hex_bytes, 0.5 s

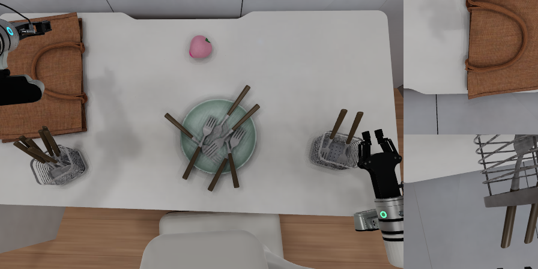R 332 706 124, -15 -2 99, -98 -16 -15, 26. L -400 585 345, -21 79 58, -98 -17 -12, 61. Camera 889, -6 98 18, 100 6 0

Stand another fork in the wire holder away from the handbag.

5FE85880F80080080092C800800800800800800000
